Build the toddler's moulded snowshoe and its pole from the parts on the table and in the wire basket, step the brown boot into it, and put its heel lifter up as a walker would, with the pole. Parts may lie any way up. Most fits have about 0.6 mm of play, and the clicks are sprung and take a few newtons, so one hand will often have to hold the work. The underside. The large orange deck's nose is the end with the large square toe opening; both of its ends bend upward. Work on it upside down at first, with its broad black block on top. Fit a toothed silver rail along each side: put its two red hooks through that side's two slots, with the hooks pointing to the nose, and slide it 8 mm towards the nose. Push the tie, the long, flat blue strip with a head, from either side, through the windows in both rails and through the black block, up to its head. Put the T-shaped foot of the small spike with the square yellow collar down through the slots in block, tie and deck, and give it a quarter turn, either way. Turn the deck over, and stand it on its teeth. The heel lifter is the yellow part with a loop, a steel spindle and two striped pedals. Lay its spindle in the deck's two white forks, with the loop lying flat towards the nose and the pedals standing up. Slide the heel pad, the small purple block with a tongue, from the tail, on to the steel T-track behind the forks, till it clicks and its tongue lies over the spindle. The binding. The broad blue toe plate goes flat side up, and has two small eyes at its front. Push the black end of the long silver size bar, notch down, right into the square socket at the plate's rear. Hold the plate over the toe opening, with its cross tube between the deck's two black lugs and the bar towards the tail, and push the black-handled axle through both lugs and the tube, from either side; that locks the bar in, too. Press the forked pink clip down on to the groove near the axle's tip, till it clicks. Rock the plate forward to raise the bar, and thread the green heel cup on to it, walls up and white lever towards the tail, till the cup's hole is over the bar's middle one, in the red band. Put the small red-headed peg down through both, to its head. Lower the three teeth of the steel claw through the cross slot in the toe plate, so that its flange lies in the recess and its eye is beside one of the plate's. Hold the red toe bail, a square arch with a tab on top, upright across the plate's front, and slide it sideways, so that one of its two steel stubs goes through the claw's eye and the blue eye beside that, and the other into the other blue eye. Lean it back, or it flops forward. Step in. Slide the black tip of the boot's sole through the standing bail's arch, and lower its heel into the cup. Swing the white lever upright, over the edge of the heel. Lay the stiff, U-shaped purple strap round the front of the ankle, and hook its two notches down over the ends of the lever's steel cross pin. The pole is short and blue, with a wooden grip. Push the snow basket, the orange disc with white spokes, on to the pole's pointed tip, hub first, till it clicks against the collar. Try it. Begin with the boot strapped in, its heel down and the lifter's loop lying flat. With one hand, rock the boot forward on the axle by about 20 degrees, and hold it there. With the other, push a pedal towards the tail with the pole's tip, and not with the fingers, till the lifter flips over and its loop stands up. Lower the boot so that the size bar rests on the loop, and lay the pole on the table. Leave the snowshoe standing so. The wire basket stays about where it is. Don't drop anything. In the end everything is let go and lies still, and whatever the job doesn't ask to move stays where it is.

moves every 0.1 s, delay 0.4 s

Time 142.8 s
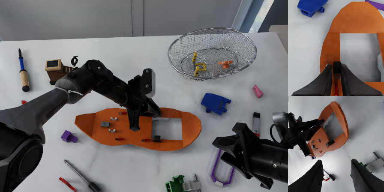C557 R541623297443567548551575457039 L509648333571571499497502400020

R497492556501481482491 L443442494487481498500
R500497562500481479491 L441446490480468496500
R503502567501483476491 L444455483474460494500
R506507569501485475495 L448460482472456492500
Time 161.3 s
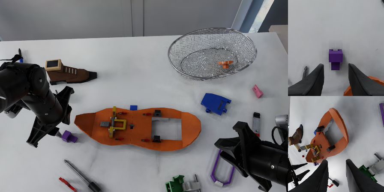C557 R542623297448567553546574452025 L444644318500600503538497592035

L500512499
L500511498
L501511498
L501510498
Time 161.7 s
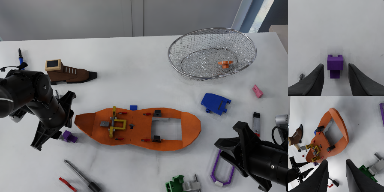C557 R542623297448567553546574452025 L444649318500600503538497593035

L501508498
L501507498
L501504498498500499465
L501503497498500499465
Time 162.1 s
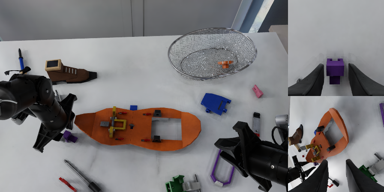C557 R542623297448567553546574452025 L444653318500600503538497593035

L501502497498500499477
L501502497499500499477
L501502497499500499477
L501502498
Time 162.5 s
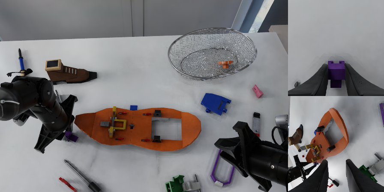C557 R542623297448567553546574452025 L444655318500600503538497593024

L500502497
L500502498
L500502498
L500501498
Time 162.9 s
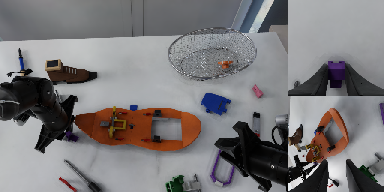C557 R542623297448567553546574452025 L444655318500600503538497593024

L500501498
L499501498
L500501499
L500501499
L500501498
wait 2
R495498502502493497500 L499488499
R490496504504486494500 L498475500
R482495506507476489500 L499454500
R478495506509469485500 L501435503
R475497507511462481500 L526435514503489500490
R474498507512458479500 L550445520502478500490
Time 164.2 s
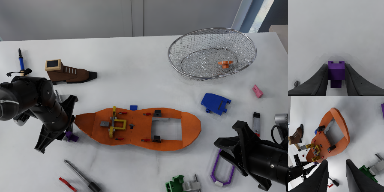C557 R541622298447566553548575454025 L444654318501600502538498593024

R475501507513456478500 L562470519501472500490
R477503507514455477500 L562491514500472500490
R479506506514454478500 L538511509501481501490
R481507507514454478500 L517521508502490501490
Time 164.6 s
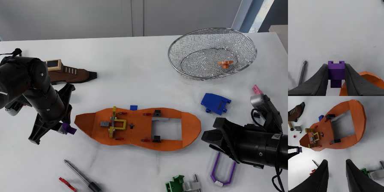C557 R533619301441569541570569483025 L448640319501600500532499595024

R483509507514455478500 L504512508503497501490
R484511508514455478500 L498502510504498500490
R486513509514455478500 L498494509504499500490
R488514510513455478500 L498492508504499500490
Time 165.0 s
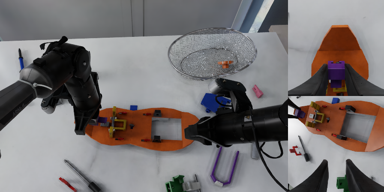C557 R524619304441577524580551533025 L467640322501600498507502600024

R489515512513455478500 L498492508504499500490
R490516513513455477500 L497492507504499500490
R490522514512460480500 L498492506503499500490
R491526514510466482500 L499492505503500500490
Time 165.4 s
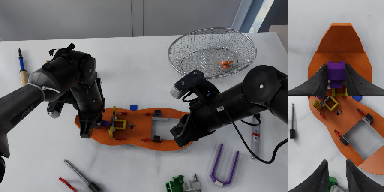C557 R517622307451587509560526576025 L467644323501600498506502600024

R492532509506479489500 L500493504
R493535505503490494500 L501495503
R497525503501497497500 L501497502
R499514503 L501498501
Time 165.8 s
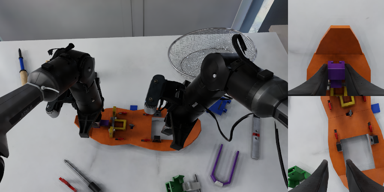C557 R512628311468595503519504598025 L466643323500600499505501600024

R502506502
R503503502
R503503502
R503503502
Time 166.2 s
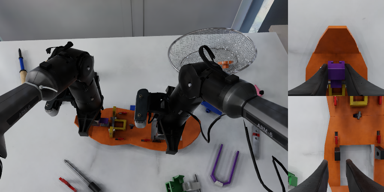C557 R509637312473596501505501600025 L466642324500600500506500600024

R503503501
R502502500
R502502500
hold
hold
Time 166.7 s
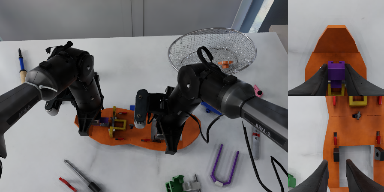C557 R509637312474596501505500600025 L466642324500600501506499600024

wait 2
R499509500
R499517500
R498521500
R498516500
R495512500
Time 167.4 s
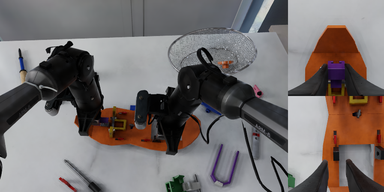C557 R510638312474597502505500600025 L466642324500600501506499600024

R494510500
R494509500
R494508500
R494508500
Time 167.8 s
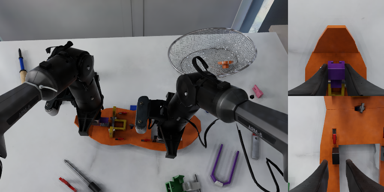C557 R510644313476597502506500600025 L466642324500600501506499600024

R494507499
R494505499
R495504499
R496502499500500502475
